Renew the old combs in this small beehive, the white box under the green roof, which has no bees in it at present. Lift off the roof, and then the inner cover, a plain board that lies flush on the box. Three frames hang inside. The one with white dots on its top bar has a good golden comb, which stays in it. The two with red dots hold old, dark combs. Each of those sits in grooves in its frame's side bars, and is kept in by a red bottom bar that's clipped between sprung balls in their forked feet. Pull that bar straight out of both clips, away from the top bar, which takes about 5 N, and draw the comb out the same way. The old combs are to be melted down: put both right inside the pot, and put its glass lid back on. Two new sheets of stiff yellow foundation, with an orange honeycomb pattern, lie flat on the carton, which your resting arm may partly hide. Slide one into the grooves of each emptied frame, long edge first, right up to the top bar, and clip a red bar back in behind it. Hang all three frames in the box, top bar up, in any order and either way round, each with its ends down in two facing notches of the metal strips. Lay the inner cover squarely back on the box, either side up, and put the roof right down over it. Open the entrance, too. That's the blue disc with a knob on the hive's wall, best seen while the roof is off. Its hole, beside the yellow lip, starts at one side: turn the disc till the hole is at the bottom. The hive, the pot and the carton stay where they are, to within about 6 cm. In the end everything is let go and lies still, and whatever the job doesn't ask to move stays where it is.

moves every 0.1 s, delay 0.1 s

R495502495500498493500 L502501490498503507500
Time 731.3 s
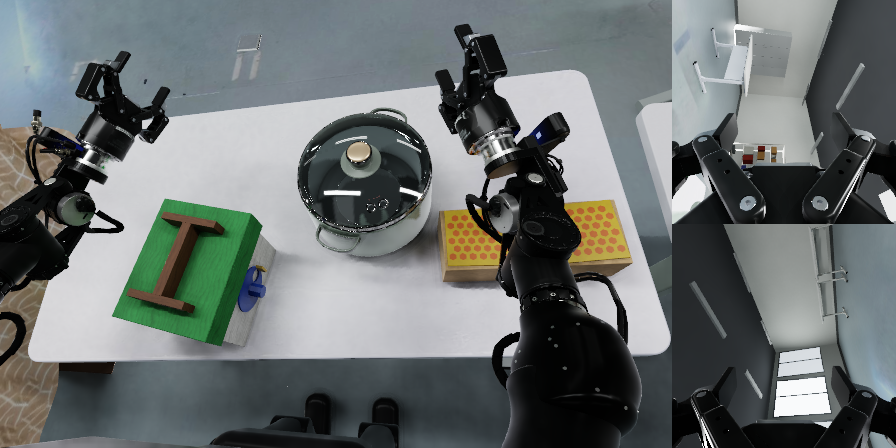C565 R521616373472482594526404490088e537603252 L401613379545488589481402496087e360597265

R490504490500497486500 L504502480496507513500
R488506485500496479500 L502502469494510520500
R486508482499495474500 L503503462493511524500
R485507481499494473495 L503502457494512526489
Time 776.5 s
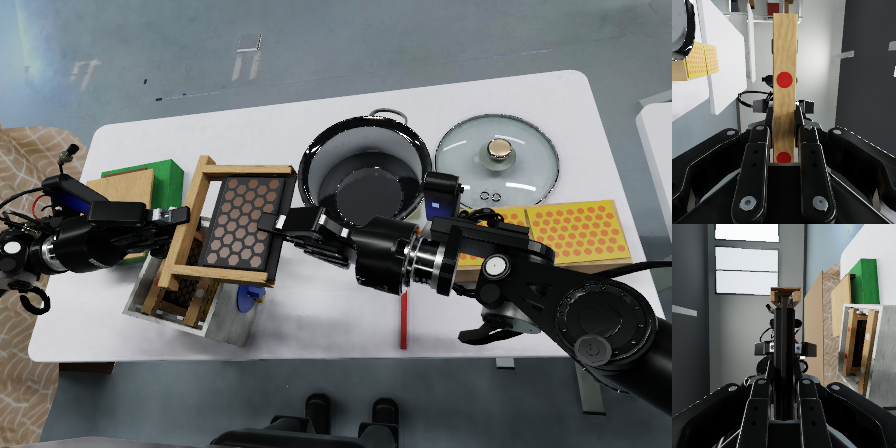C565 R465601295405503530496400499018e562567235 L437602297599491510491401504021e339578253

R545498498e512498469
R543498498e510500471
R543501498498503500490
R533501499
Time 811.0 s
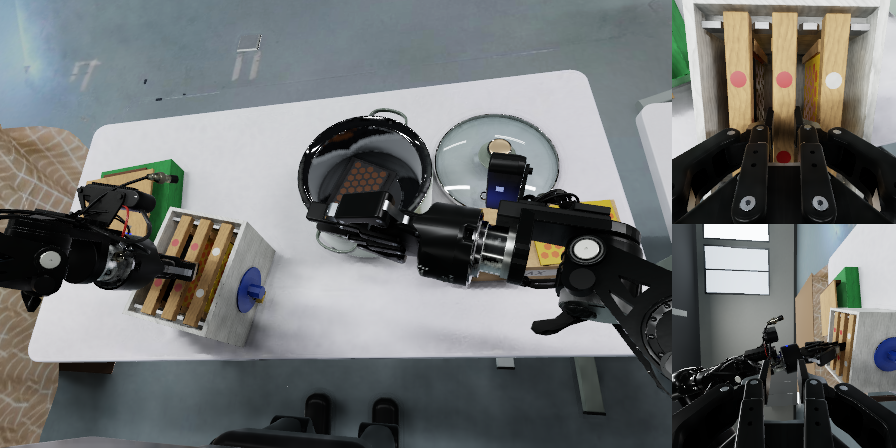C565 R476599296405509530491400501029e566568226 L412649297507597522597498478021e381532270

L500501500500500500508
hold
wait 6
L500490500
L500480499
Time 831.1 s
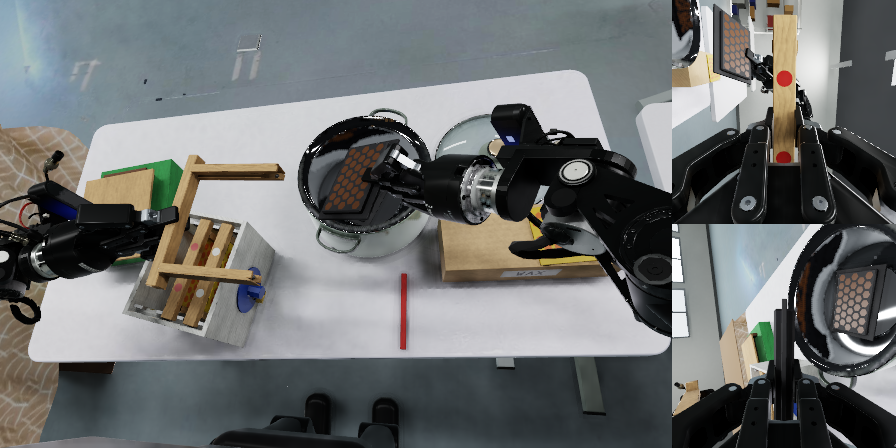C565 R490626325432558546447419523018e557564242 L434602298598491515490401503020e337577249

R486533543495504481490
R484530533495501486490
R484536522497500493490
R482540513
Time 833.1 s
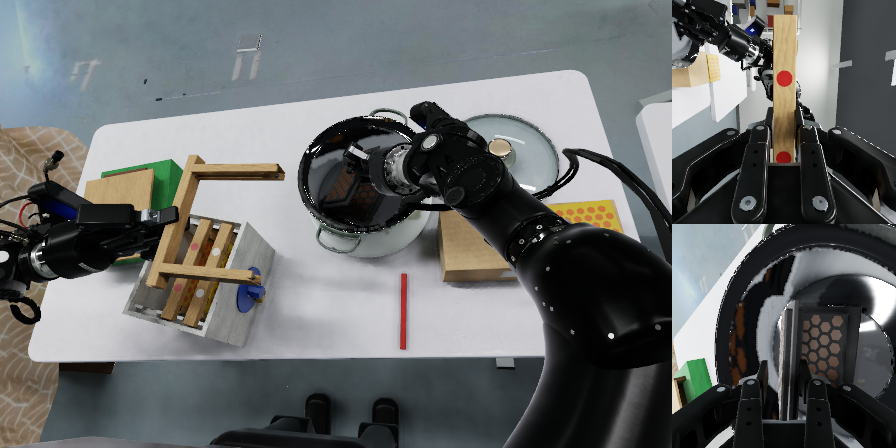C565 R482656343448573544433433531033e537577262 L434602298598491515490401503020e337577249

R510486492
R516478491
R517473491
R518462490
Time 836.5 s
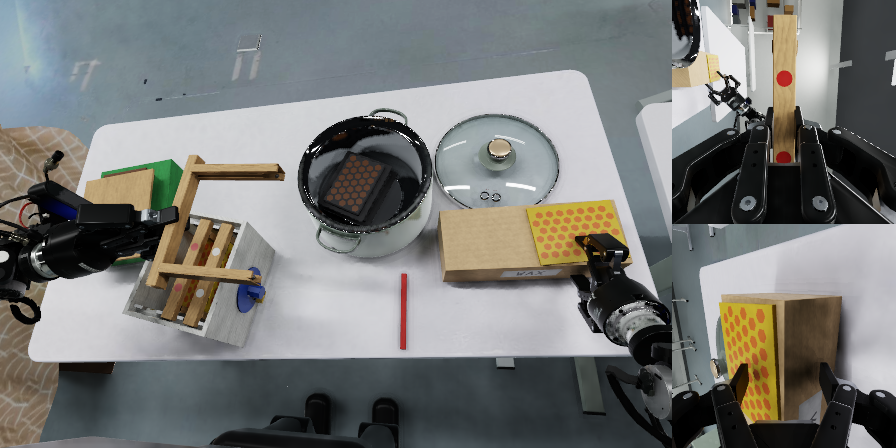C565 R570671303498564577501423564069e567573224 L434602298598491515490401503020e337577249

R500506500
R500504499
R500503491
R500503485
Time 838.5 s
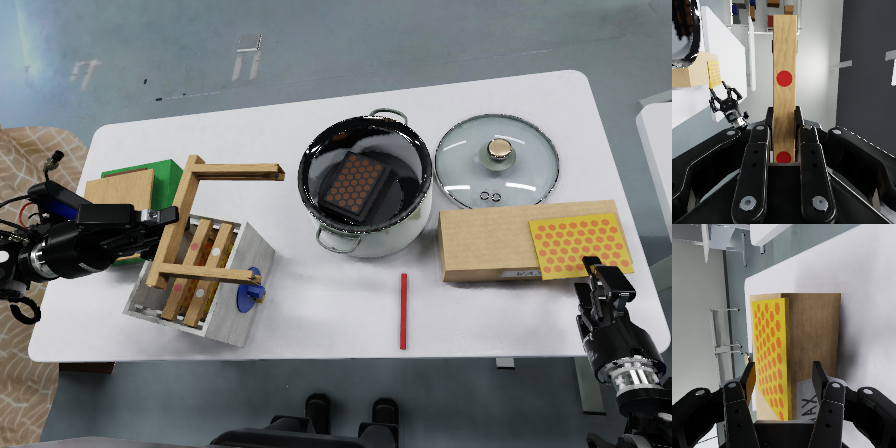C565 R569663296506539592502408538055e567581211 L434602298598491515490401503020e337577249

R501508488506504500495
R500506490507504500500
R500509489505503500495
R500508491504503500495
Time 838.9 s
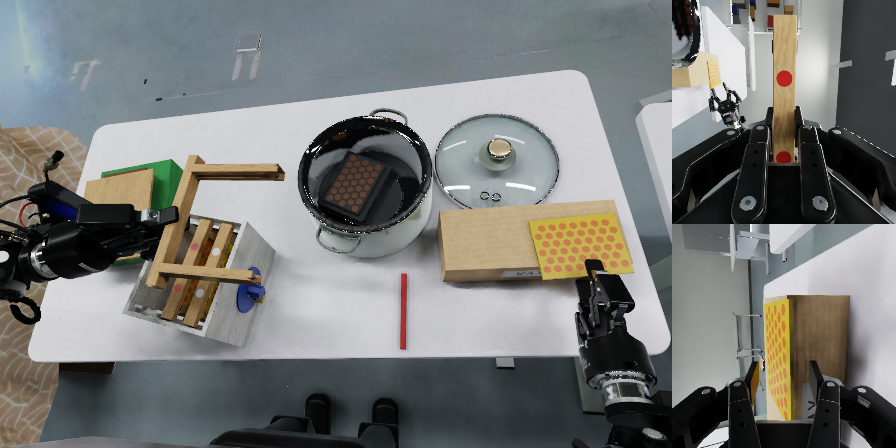C565 R570664294510528595501404528049e564591201 L434602298598491515490401503020e337577249

R500504495505503500500
R499503496505502500500
R499503496505502500500
R499502497506502500500
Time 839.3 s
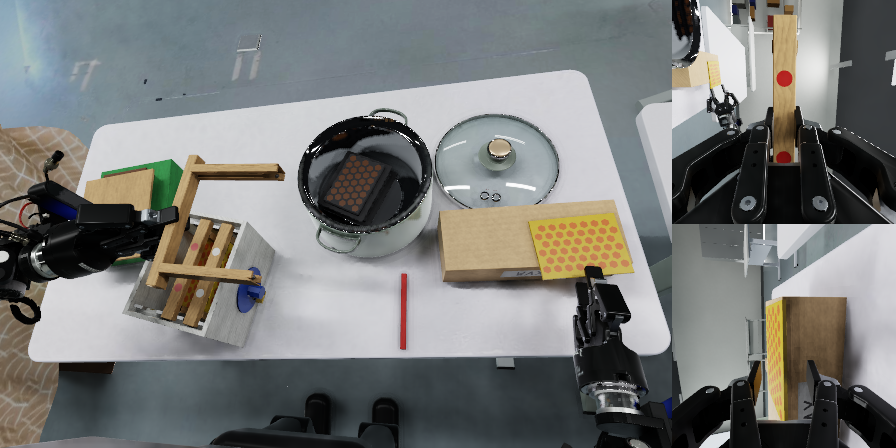C565 R570663294512521597501402521046e560598195 L434602298598491515490401503021e337577249

R499502497506502501490
R499503496505503501490
R499502497505503500494
R499502498505502500500
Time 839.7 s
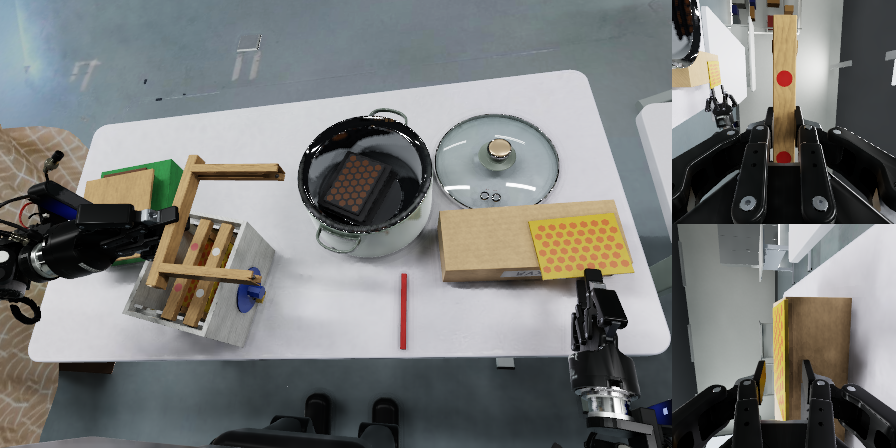C565 R569663294515512598500401512037e554606191 L434602298598491515490401503021e337577249

R500502498505502501500
R500501498505502501500
R499501498505502500500e476521492
R499502498505502500500e475520494
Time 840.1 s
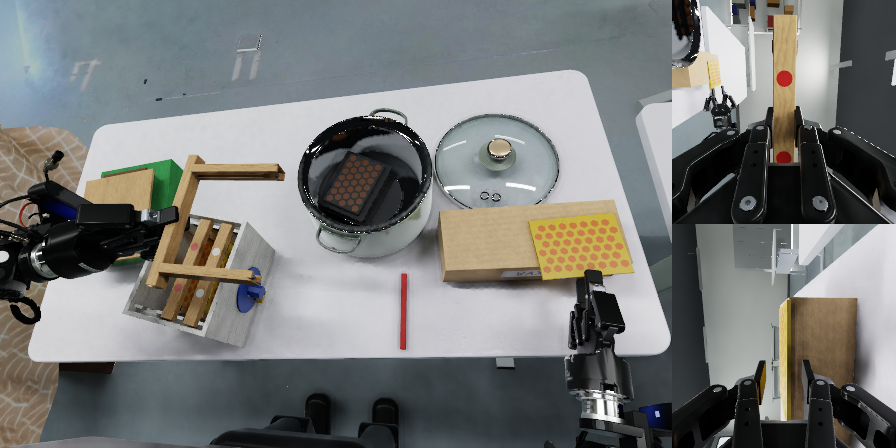C565 R570662294516504599499400505037e547613188 L434602298598491515490401503021e337577249

R499504497504502502500
R499502498504502501500
hold
R499502499
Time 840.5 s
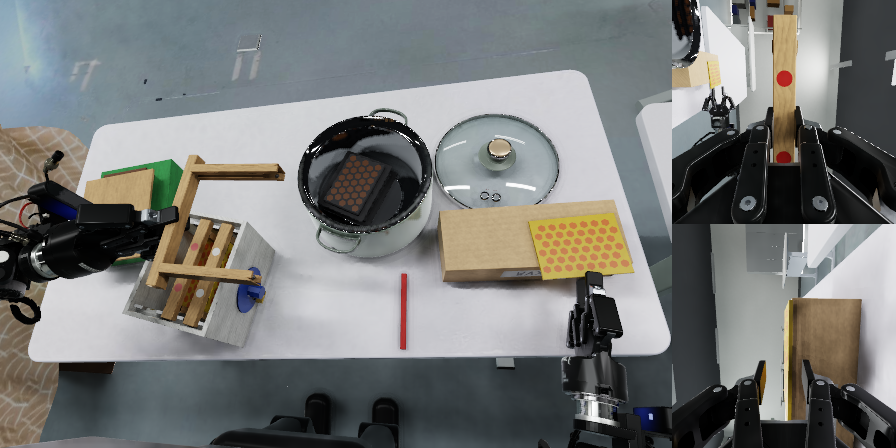C565 R569662293519500598499400500037e540619187 L434602298598491515490401503021e337577249

hold
hold
hold
R501501506
R502501513
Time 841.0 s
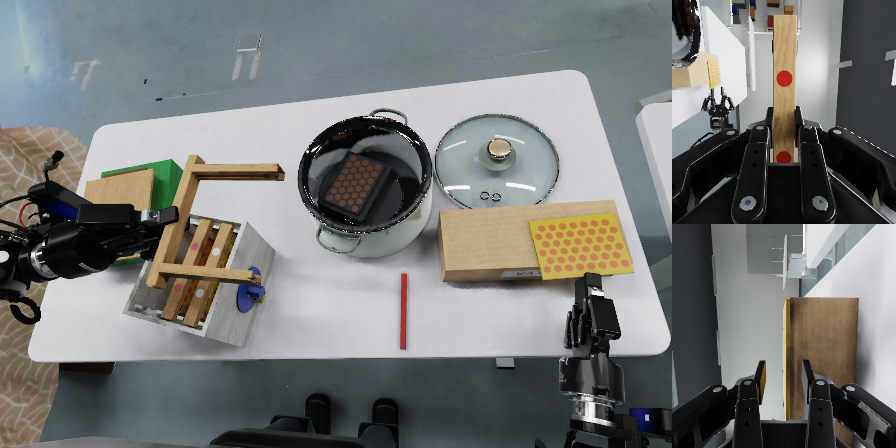C565 R570663293519500598500400500037e539620188 L434602298598491515490401503021e337577249

R501499511
R499499505e495504501
R499501501500501500462e494503499
R500502500500501501462
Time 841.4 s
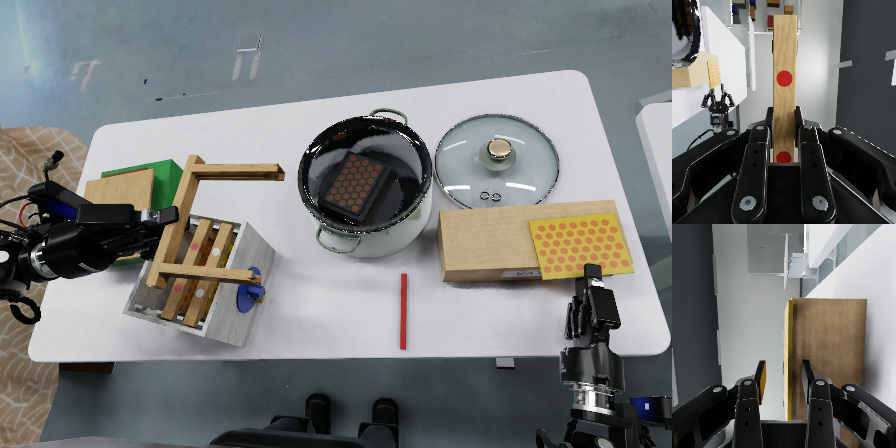C565 R570662296519499598499400499025e538621189 L434602298598491515490401503021e337577249

R499501500499500501475
R500500500499500500494
hold
hold
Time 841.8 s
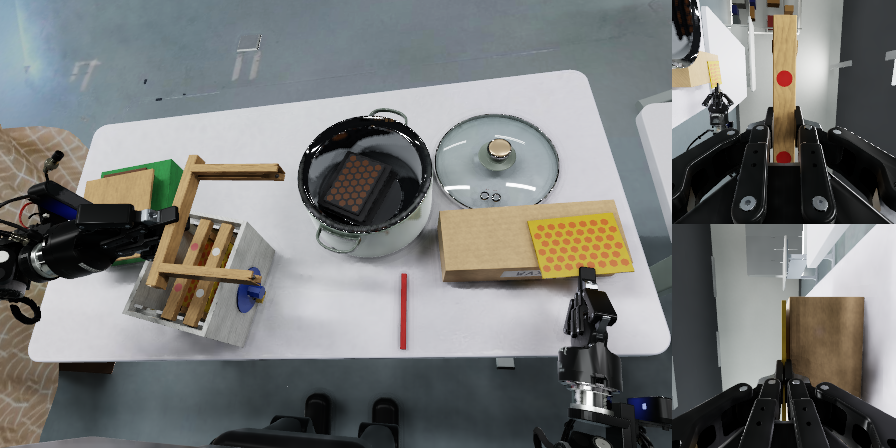C565 R570663296519500598500400500004e538620188 L434602298598491515490401503021e337577249

hold
R499488499
R497475500500499500496
R483468499501491500496
R470469497500484499496e506485480
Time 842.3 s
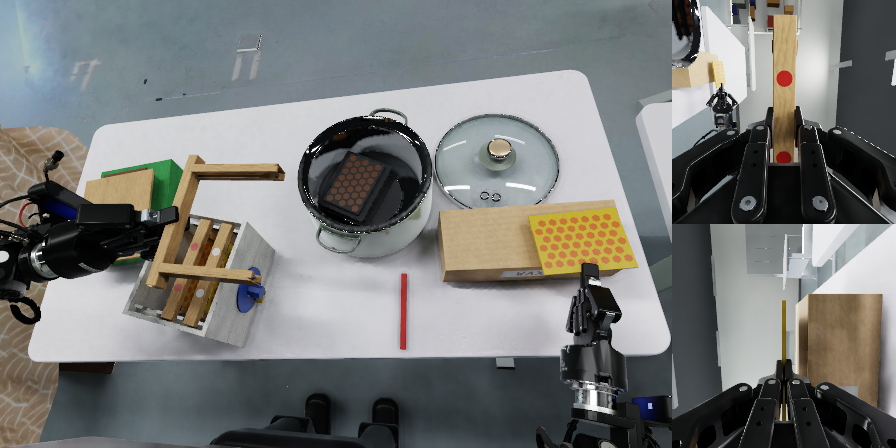C565 R567655296515500599500400500004e540617184 L434602298598491515490401503021e337577249

R459465496499478498496e509481480
R452462495499475499496
R448460496499473498496
R449459496499473498496
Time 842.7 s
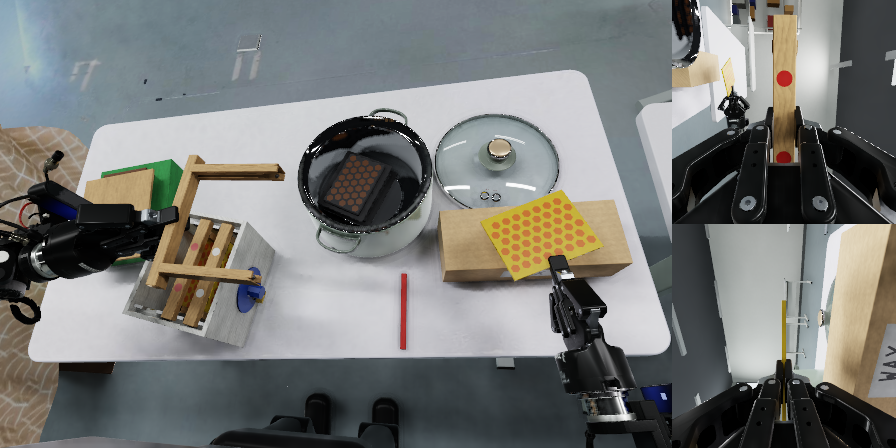C565 R547640295481501598499400501004e546608179 L434602298598491515490401503021e337577249

R449459496499473498496
R449460496499473498496e520478508
R459467497500479498496e514486509
R470474499501485499496
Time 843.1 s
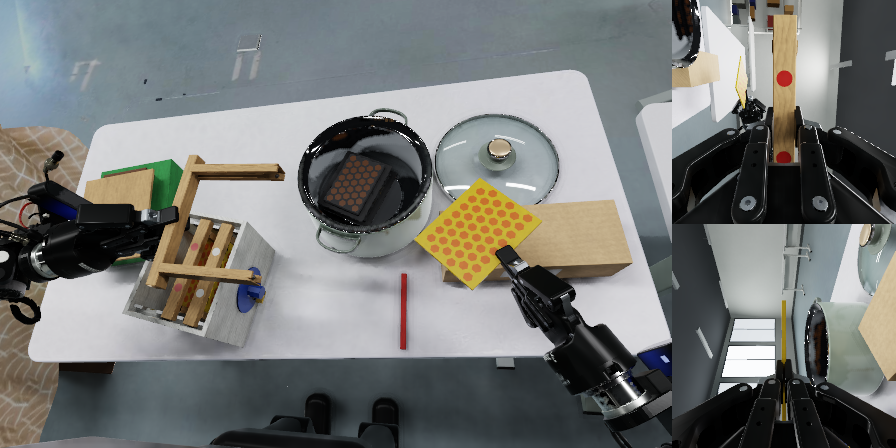C565 R527625294448503585497400501004e554599180 L434602298598491515490401503021e337577249

R474478499500486499496
R474478499500486499496
R462470498500480499496
R451462497500475499496
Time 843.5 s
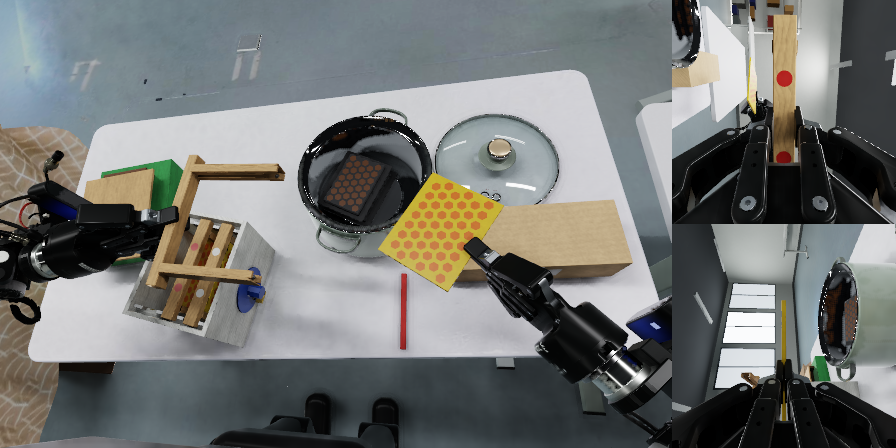C565 R515616292430504572497400502004e559594187 L434602298598491515490401503021e337577249

R451457498501475498496
R455459498501476497496e518474543
R462466499502480498496e513478539
R468471500503484498496
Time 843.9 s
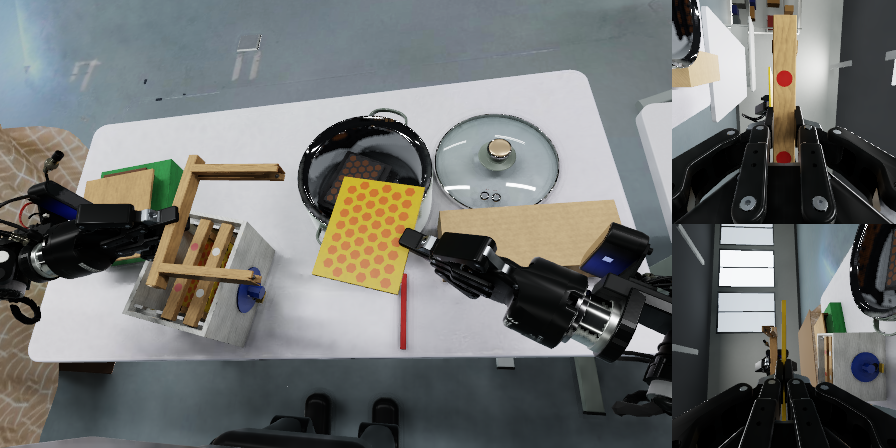C565 R497602291411505545495400502004e565587200 L434602298598491515490401503021e337577249

R475483502502491499496
R480491504503497499496
R488497502
R495497500e501496503
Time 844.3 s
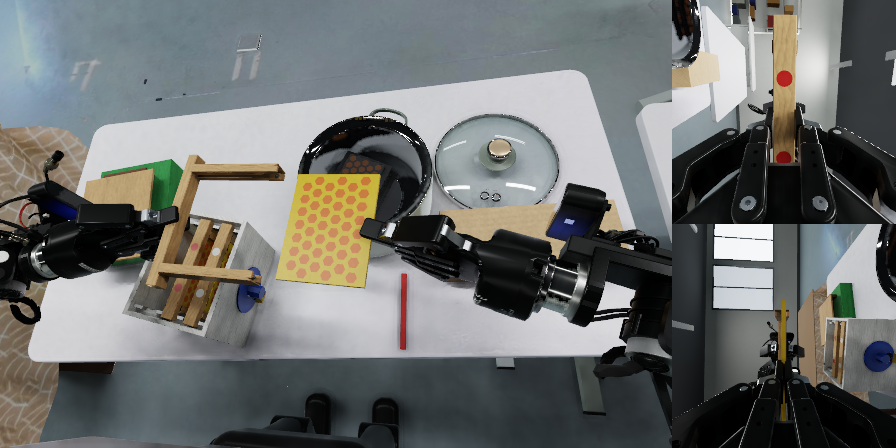C565 R489598292408506539493400499004e567586207 L434602298598491515490401503021e337577249

Re501495502
hold
hold
hold
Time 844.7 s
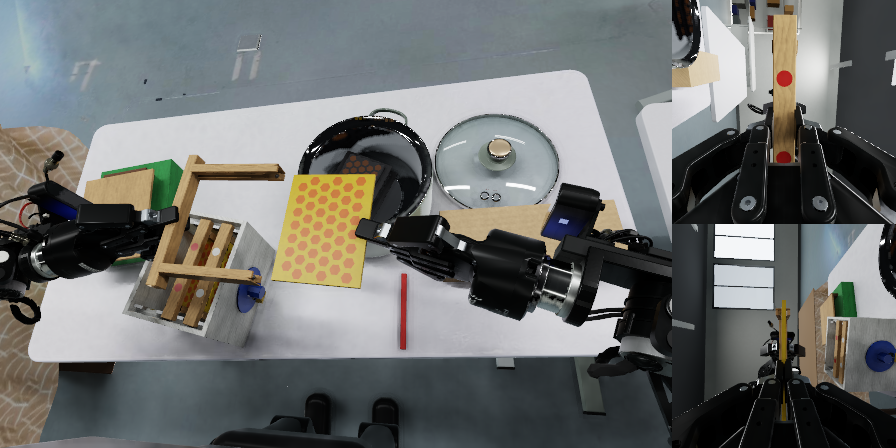C565 R489598292408506539493400500004e567585208 L434602298598491515490401503021e337577249

hold
R495499501
R491499502499500501496
R487500502
R486500502
R485500502
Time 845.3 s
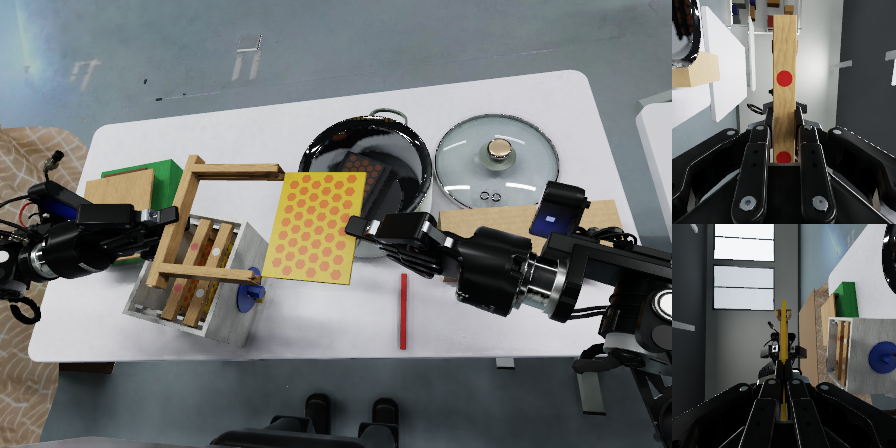C565 R485599293408506539494400500004e566586209 L434602298598491515490401503021e337577249

R484500502
R483500502e499503509
R481500501e498503510
R475500503
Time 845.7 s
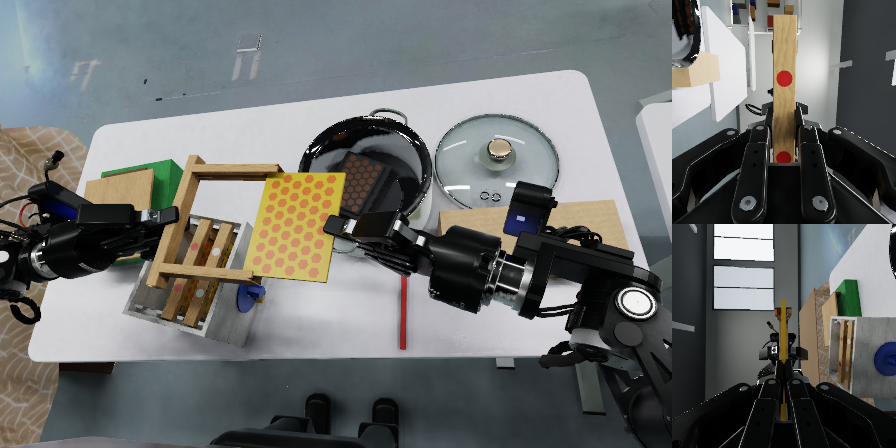C565 R478599294408506539494400501004e565589213 L434602298598491515490401503021e337577249

R468502504
R464501504
R464500503
R466500503
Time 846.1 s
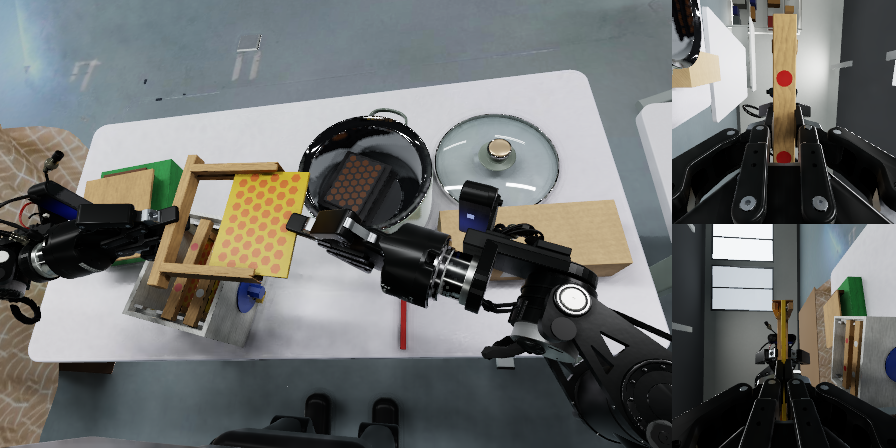C565 R466601296408506539493400501004e562595219 L433602298598491516491401503021e337577249

R467500503
R474499502
R481498501
R490499500500499500518
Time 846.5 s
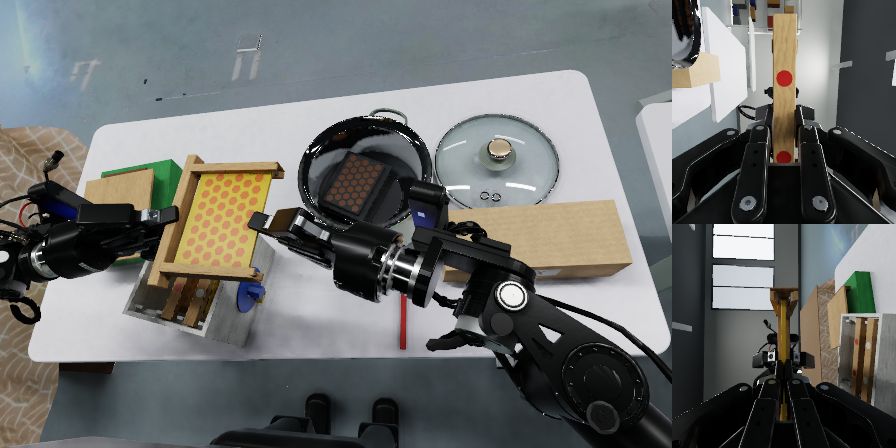C565 R456601298408506539494400500004e558601225 L433602298598491516490401503021e337577249

R495499499500499500518
R498500499500500500515
R499501499
hold
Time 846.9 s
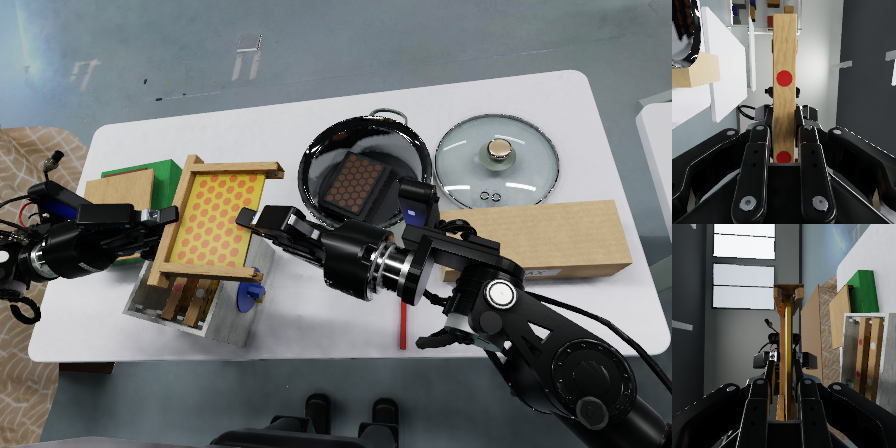C565 R455601298408505539494400500021e558601225 L433602298598491516490401503021e337577249

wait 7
R515498498
R531497496
R537504497499500496500
R534514497498501493500
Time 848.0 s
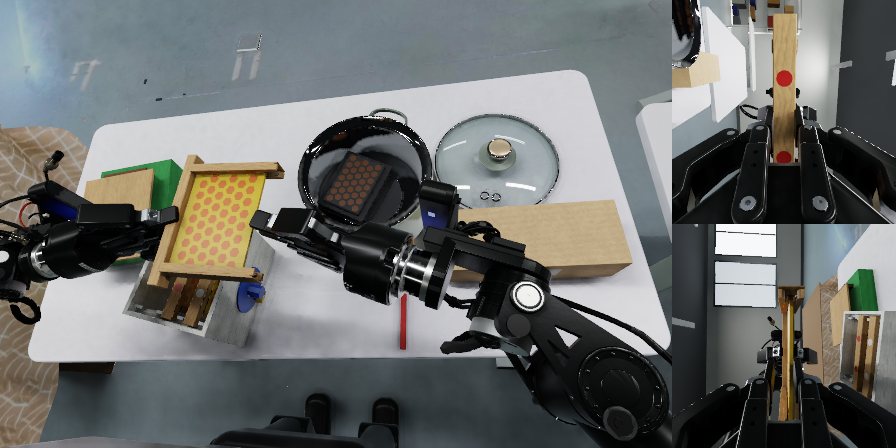C565 R463601295407507537493400501021e561596221 L433602298598491516490401503021e337577249

R534528496497500485500
R536542493495499477500
R535551494495499472500
R531553494496498471500
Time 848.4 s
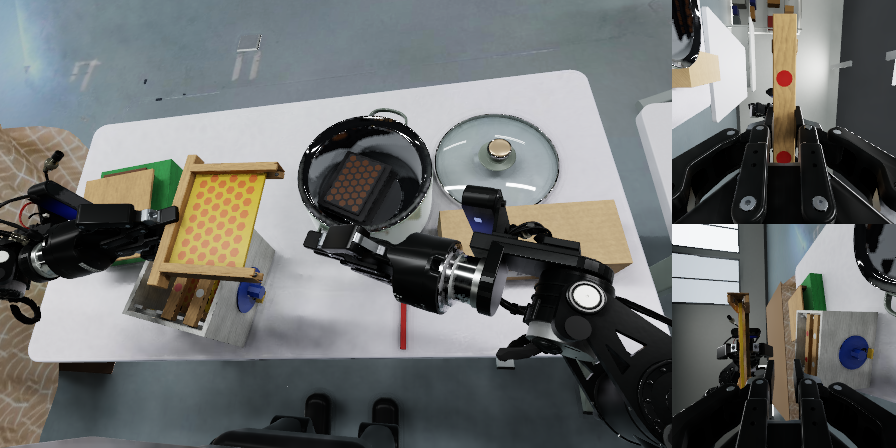C565 R476617292413535535465407507021e565588218 L433602298598491515490401503021e337577249

R525552495497497471507
R521550496497497472507
R517547497498497472506
R514546496498496472500e494496527
